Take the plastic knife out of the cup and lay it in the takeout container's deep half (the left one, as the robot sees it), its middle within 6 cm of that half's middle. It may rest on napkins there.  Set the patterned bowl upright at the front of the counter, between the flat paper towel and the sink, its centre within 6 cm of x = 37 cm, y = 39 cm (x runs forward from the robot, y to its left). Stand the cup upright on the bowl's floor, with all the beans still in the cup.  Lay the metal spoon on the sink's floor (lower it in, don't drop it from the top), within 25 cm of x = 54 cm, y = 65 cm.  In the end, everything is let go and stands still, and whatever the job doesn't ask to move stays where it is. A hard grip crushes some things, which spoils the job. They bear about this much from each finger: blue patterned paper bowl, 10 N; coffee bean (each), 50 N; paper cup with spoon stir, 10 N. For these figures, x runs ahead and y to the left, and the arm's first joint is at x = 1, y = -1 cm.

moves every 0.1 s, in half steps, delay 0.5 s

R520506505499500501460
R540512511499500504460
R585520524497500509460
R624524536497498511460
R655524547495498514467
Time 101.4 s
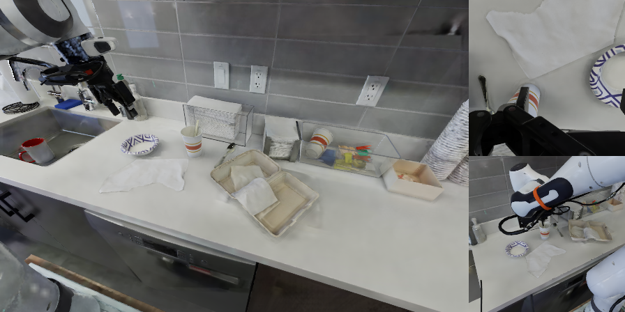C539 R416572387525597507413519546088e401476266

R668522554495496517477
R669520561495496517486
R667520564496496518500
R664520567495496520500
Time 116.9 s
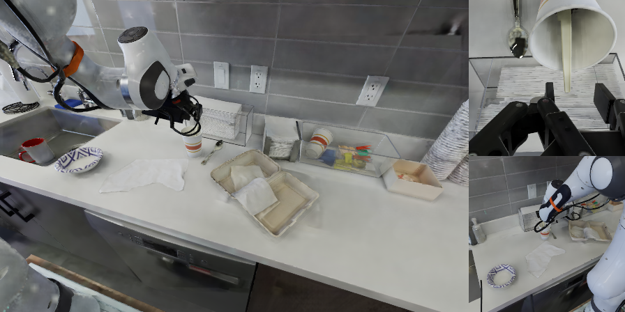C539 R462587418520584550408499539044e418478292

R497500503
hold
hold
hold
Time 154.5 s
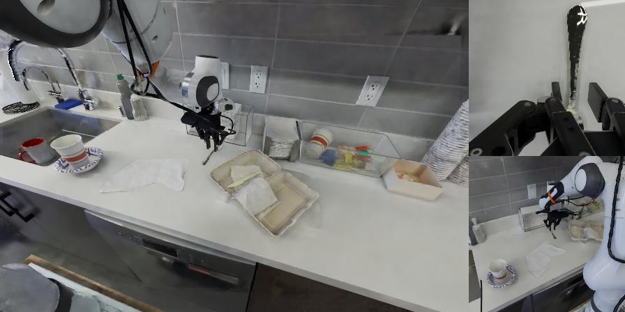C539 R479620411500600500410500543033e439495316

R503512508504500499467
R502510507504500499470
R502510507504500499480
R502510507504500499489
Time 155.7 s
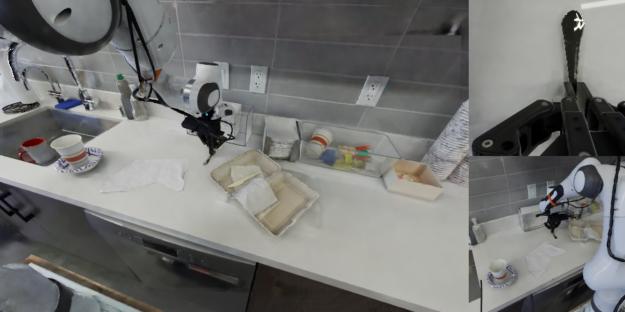C539 R478624411500600499410500544009e440497317

R474504478
R473482476
R471462475
R476430476
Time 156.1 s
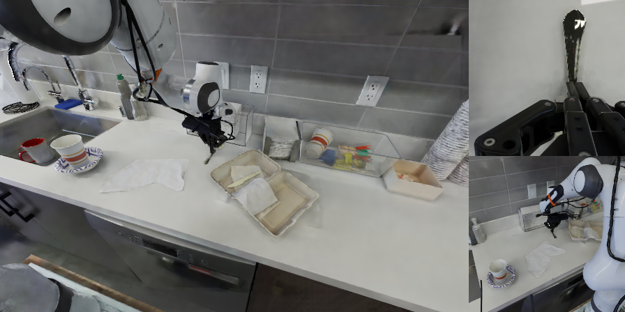C539 R479624412500600501410500544000e440496317

R480404481
R480404481
R478414482
R477444483
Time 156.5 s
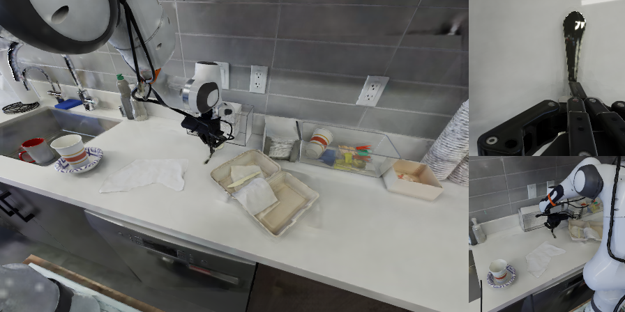C539 R478623411500600500410500544000e439495316

R476470485499500507500
R476488485499500507500
R474496486499500507500
R476496488499500507500
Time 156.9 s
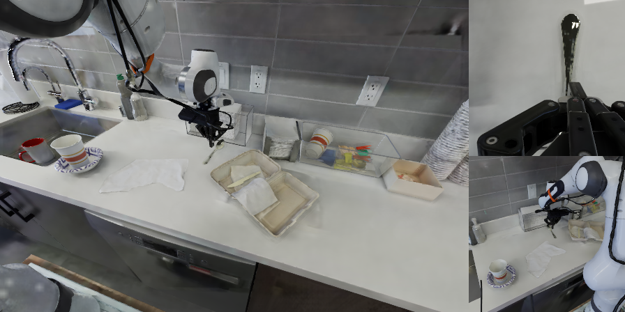C539 R478612411503600500410503544000e436492313

R477492489499500507500
R479492490500500508500
R479492490500500508500
R479492490499500507500
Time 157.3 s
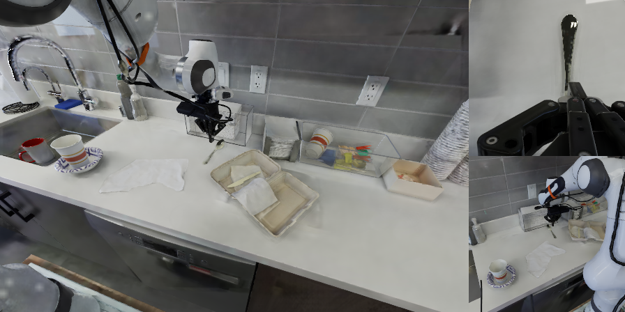C539 R478609410503600500410503544000e435490311

R479492490499500507500
R479492490499500507500
R479492490499500507500
R479492490499500507500
R479492490499500507500
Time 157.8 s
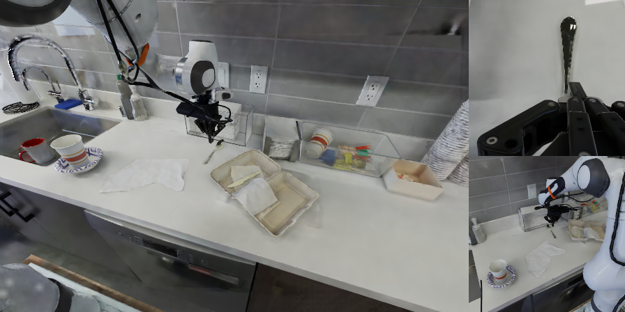C539 R478609410503600500410503544000e435490311

R481490490500500506500
R487490490
R494492492
R497496492
R498498493
R500498494
R499498496
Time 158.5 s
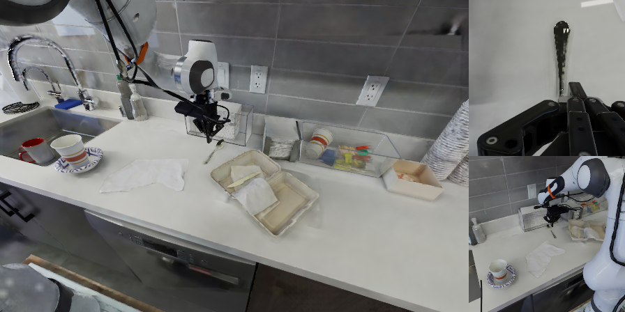C539 R476609410501600500411501545000e435490311

R500498497
R500498497
R500498497
R500498497
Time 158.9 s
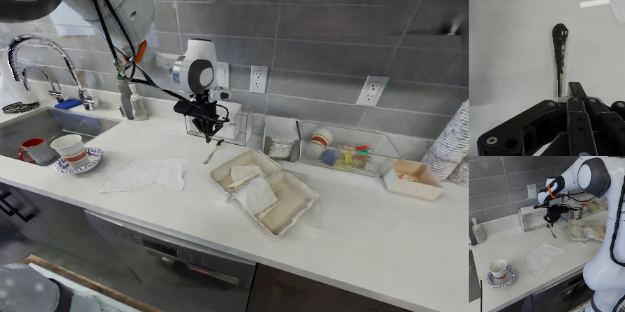C539 R475608409501600500411501545000e434489310

R500498497
R500498497
R500498497
hold
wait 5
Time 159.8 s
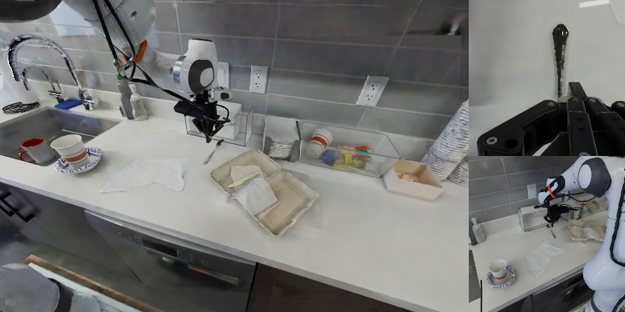C539 R476608409500600500411500545000e434489310

R506516506500498500533
R512530514500498500533
R520552522500496500530
R530572535500494500521
R533576540501496499512
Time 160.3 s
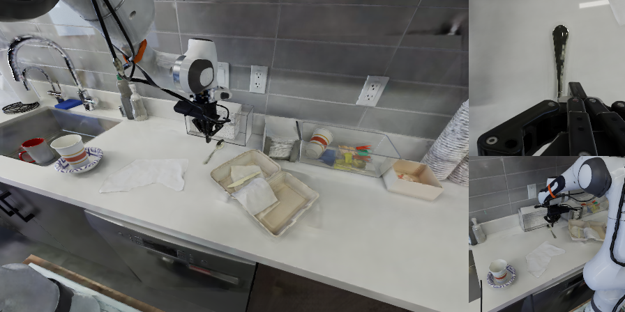C539 R475608409500600500410500544000e434489310

R535572542
R533564538
R530558532503496494500
R529550528501496493500
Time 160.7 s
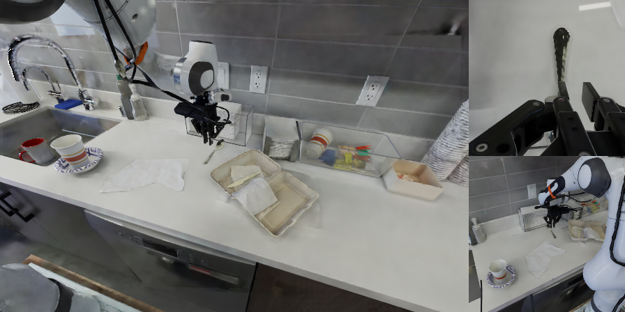C539 R475612408499600499410500543030e436490311

R527548526501496493500
R526536525501498493500
R526526525501498493500
R526520522501498493500
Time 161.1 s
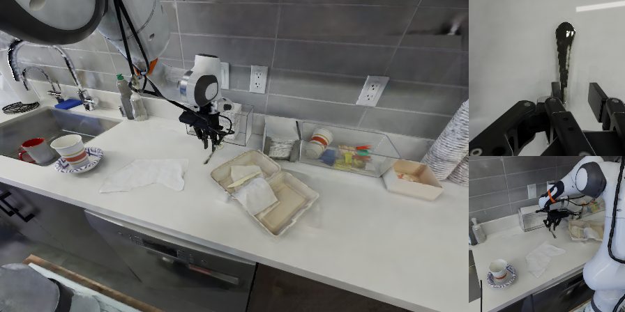C539 R476619410497600499410498543033e439494315

R526514522501498493500
R524514521501498493467
R524514521501498493467
R523516519501498493470
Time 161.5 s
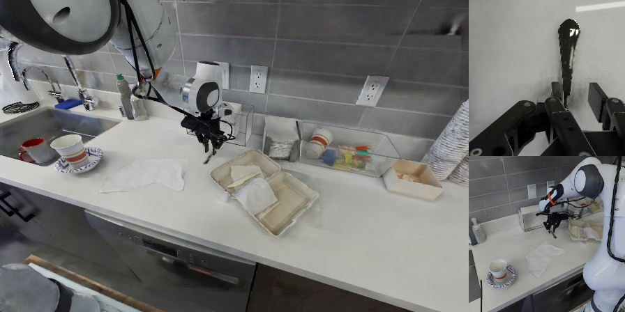C539 R476624411497600499409497542033e440496317

R523516519501498493480
R523516519501498493489
R523518517501498493500
R523518517501498493500
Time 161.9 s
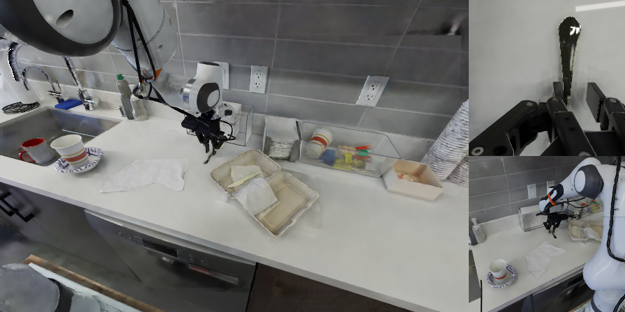C539 R477624411497600499409497542020e441497317

R520518517500498494500
R517518514
R516518512
R516518512
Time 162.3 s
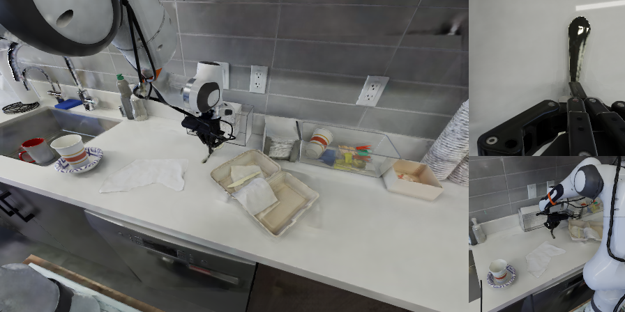C539 R477624412497600500409497542000e441497317

R514518511
R514518511
R510500507
R506482503
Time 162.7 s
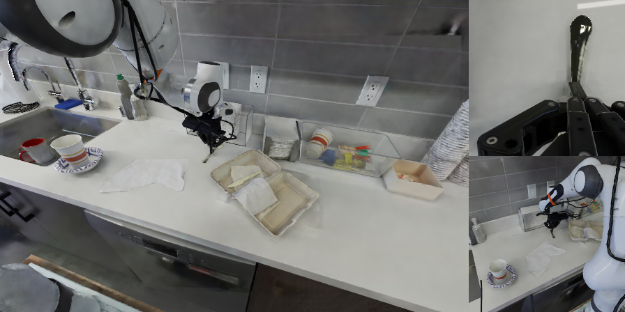C539 R478624412498600500409498542000e440496317

R501446496
R496412490
R493404487
R488408483
R487440485
R487470487
R489494489
R490504490
R489504492
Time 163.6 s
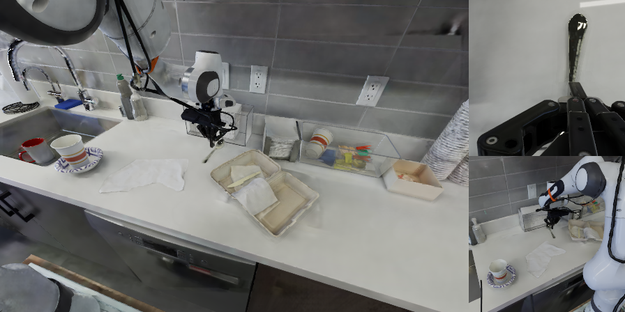C539 R479612412500600500409500541000e438493314

R491502494
R493500496
R494498497
R494498497
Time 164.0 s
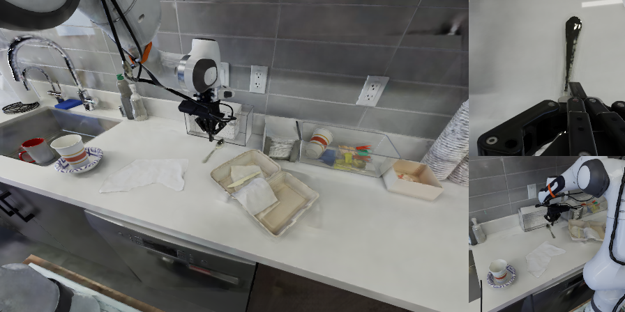C539 R478608411501600500409501541000e436491312

R494498497
R496496499
R496496499
R497496497
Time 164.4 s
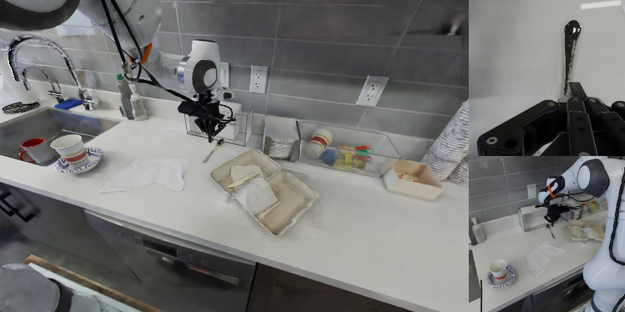C539 R477609411500600500409500541000e436491312

R497496497
R497496497
R497496497
R497496497
R499496499
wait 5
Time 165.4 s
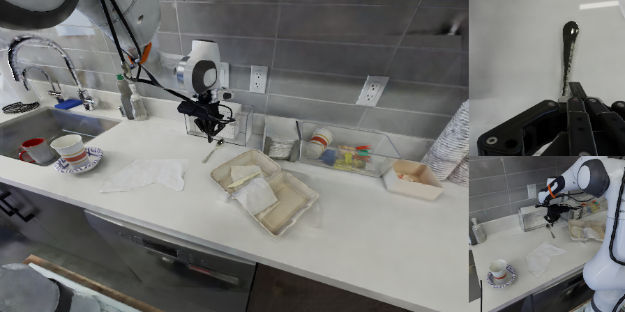C539 R477609411500600500409500541000e436491312

R501522501500504500533
R501544504500506500533
R503562508501508499530
R507578515501510499521
R510578518503510497512
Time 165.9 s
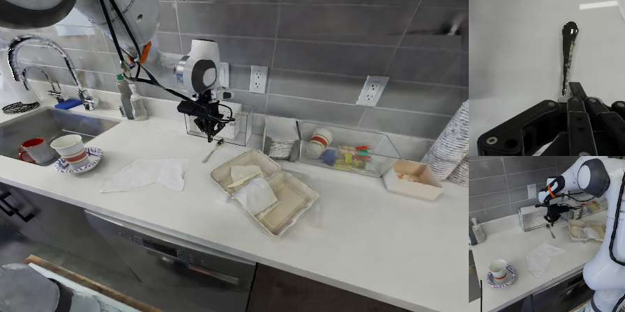C539 R477609410500600500409500541000e436490311

R513574518503510497500
R514564517503508494500
R514556517503508494500
R514540514501506493500
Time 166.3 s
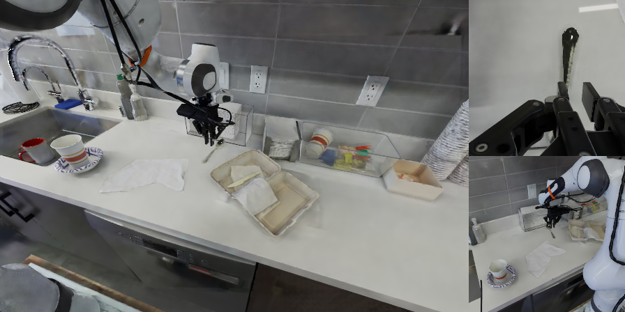C539 R476614409498600499409499542030e437492313

R514528514501506493500
R514518514501506493500
R516514515501506493500
R516512515501506493500
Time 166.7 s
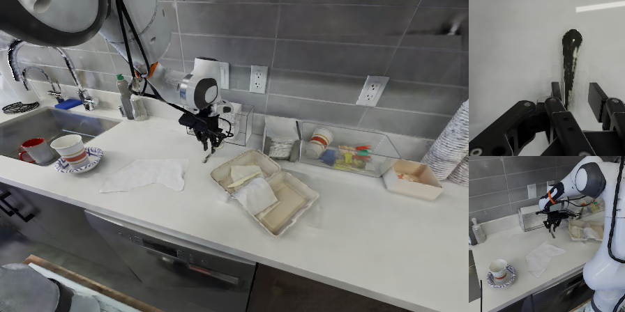C539 R476622410497600499410497543033e439495315

R516512515501504493500
R516512515501504493500
R516512515501504493500
R516512515501504493500
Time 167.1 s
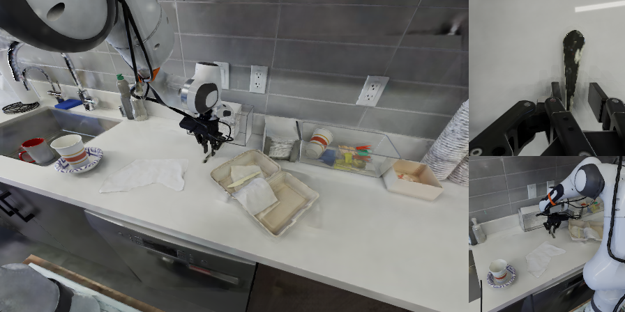C539 R475624410496600499410497544033e440496317

R516512515501504493500
R514512514500504492500
R510510513500504494500
R504508510
R504504510
R506500508
R506500508
R504500507
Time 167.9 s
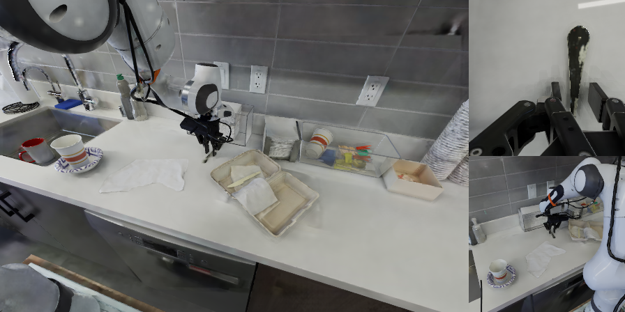C539 R477625410499600500411499545033e440496317

R504500507
R504502507
R504502507
R504502507
R504502507
R504500507
R503500506
R501500504
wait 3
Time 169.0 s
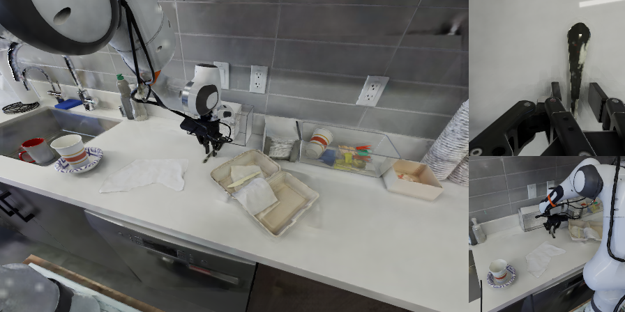C539 R477626411499600500411499546033e440497318

R500504500
R500506500
R500506500
hold
R501502501500500500467
R500500500500500500467
R500500500500500500470
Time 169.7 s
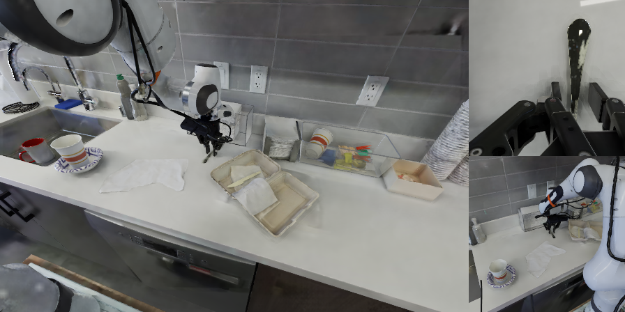C539 R477626411500600500411500546033e440497318

R499502499500500500480
R499502499500500500489
R499502499500500500489
R499502499500500500489
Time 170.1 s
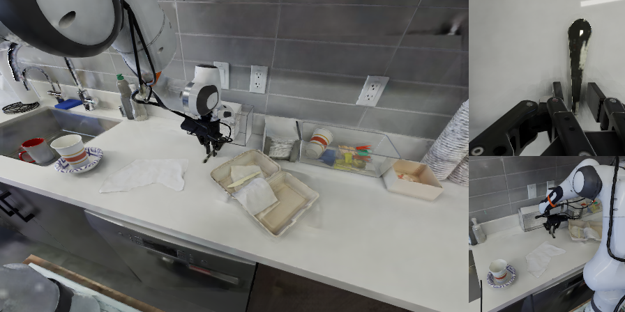C539 R478626412500600500411500546020e440497318

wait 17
R496486496
R493470493
R487436487
R481402482
R477386478
R473382474
R473410474
R476440476
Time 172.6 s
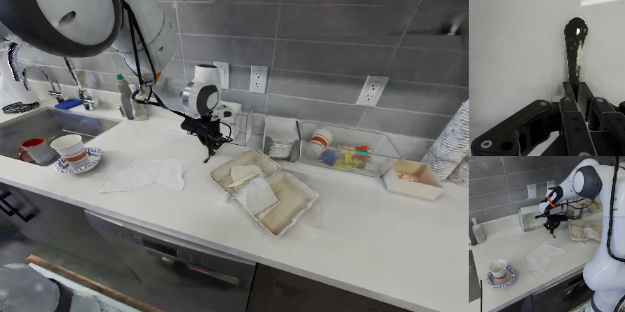C539 R478626412500600500411500546011e439496317

R478464479497500506490
R480478483499500507490
R483480486499500507490
R483478489499500507490
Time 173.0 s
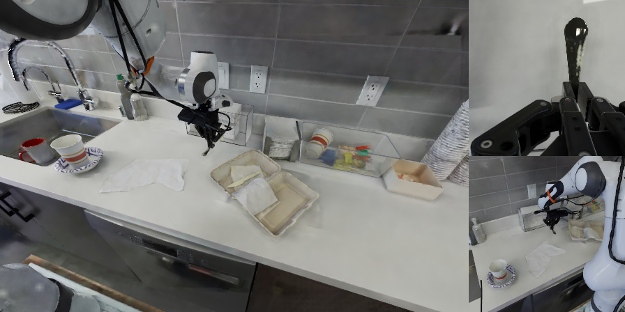C539 R477613411503600501411502545011e437492314

R484476490500502506490
R486474492500502506490
R486474492500502506490
R486474492500500506490
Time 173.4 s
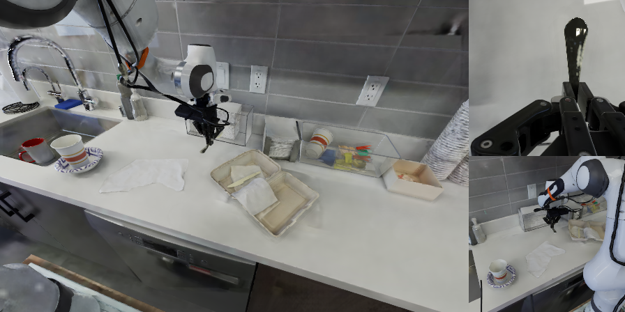C539 R476612410503600500411502545011e435490312

R486474492500500506490
R486474492500500506490
R486474492500500506490
R486474492500500506490
R487476490
R491480492
R496488493
R500498494
R503504497
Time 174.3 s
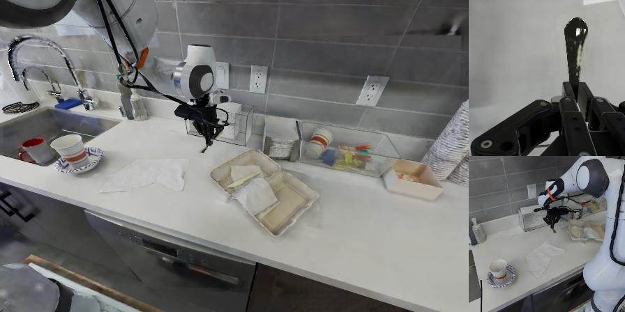C539 R476612410502600500411502546011e435490312

R503506497
R503506500
R503504500
R503504503
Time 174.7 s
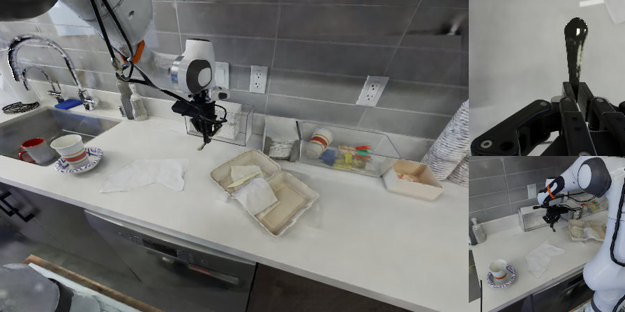C539 R474608409501600500411501547011e434489310

R503504503
R503504503
R504504501
R504504501
R504504501
R503504503
R501504501
R500504503
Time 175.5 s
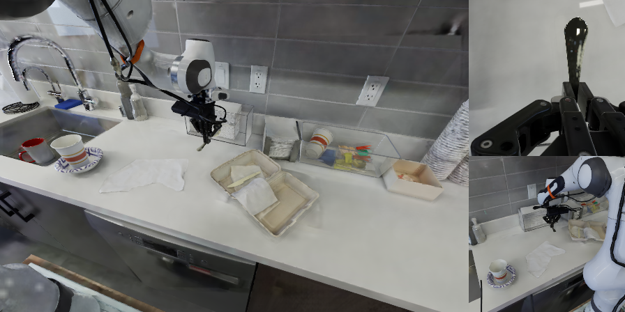C539 R474608409501600500411501546011e434489310

R500504503
R482502507500502500490
R461500512501506501490
R418498521501514501490
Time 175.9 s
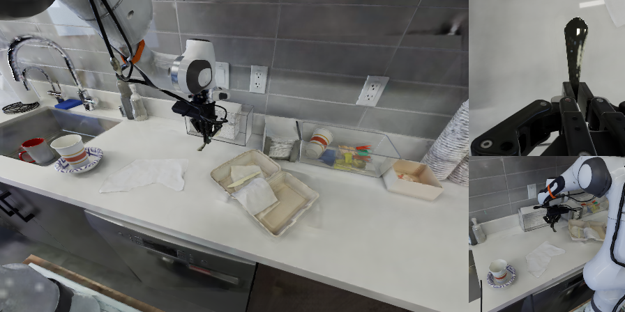C539 R474608409501600500411501546011e434489310

R383494529501522499490
R351490536503528497490
R334488540504532496490
R331488540504534496490
R337488539506534494490
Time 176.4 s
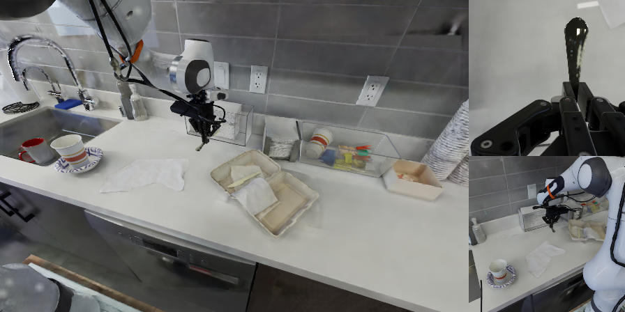C539 R470609410499600500411499546011e432488310

R342490539504534493490
R347492541504534493490
R349492544504534493490
R351492548506534491490
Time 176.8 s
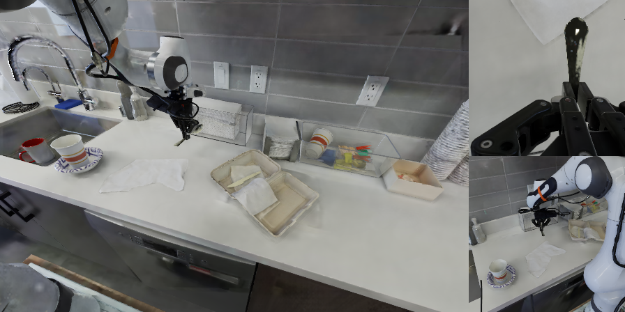C539 R445607415498600500418499557011e426487311

R351490556506534491490
R348492562504534493490
R345496562503534494490
R344502563503536494490
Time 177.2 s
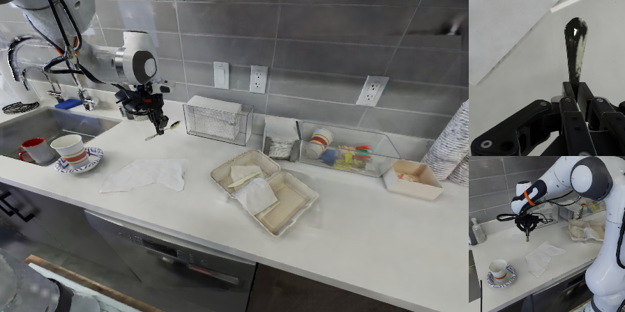C539 R421606419498600501426498567011e420486311

R343506562503536494490
R340510559501536493490
R338512552501536493490
R337516548501536493490
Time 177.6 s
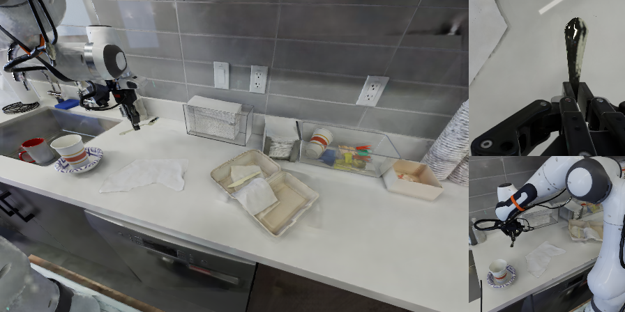C539 R393602424500600503439497579011e413487314

R335518541503538494490
R335522538504538493490
R335526530504540493490
R336528525504540493490
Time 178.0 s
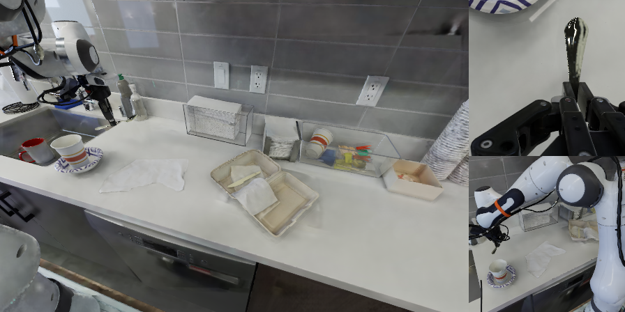C539 R367601428501600504452497587011e405492320

R338532521506540491490
R336534520506540491490
R340540518506540491490
R340546518506538491490
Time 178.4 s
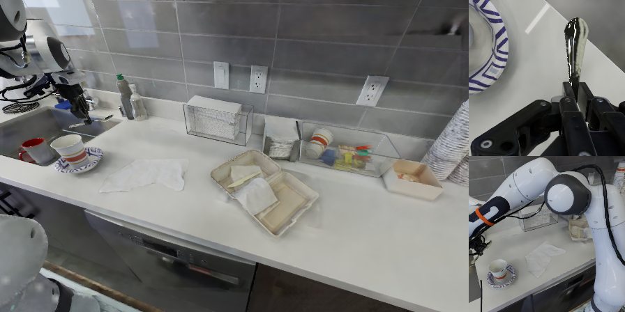C539 R344601428501600504464497593011e398497325

R370570522507532490490
R396594524507526490490
R434600528506518491490
R462596530507514493490
